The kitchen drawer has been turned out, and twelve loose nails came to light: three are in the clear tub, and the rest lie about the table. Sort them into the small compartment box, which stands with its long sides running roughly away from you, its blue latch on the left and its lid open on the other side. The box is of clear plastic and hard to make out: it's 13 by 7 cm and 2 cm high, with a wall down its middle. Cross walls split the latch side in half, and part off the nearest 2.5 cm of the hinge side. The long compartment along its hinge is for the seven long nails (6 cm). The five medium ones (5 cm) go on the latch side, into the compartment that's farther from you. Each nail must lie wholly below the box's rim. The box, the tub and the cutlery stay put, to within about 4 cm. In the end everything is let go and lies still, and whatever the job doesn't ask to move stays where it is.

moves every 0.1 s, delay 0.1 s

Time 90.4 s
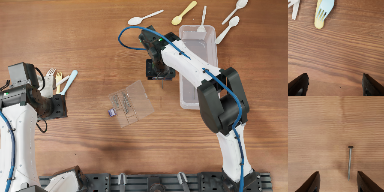C573 R513718339498600503600502496041 L426690300498599515598499519060

R507524494496502498500
R507525493495502497500
R507524492495502497500
R507524493495502497500
R508523493495502497500
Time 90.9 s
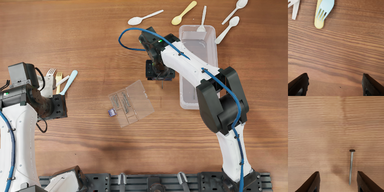C573 R513720339498600504600502496041 L426690300498599515598499519060

R508522492495502497500
R508521492495502497500
R508520492495502497500
R508520493495502497500
R508520493495502497500
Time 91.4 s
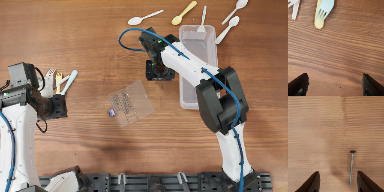C573 R513722338499600503600501496041 L426690300498599515598499519060

R506517493496501498500
R504510496
R501503499
R501503499
R501503499500501500460
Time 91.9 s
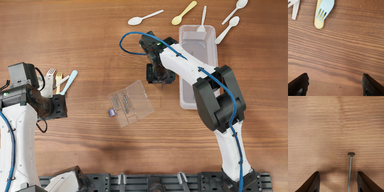C573 R514724337500600500600500496041 L426690300498599515598499519060

R501503499500501500460
R504503497499501498484
R505503497
R505503497
R504503498
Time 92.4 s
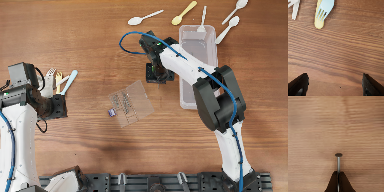C573 R513724337498600501600502496001 L426690300498599515598499519060

R504503498
R504503498
R504491498
R504479498
R501458498500497498500
R493438504503495501499
R480428509508491505499
R472425508511488507499
R461435496510486507499
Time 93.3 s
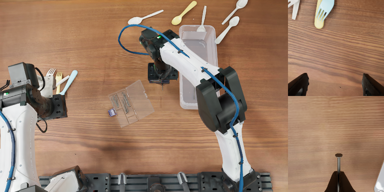C573 R515712332505600492600495499001 L426690300498599515598499519060

R453445487509484506499
R444461476508483505499
R439470470507482506499
R440481468507483506499
R444490470506485505499
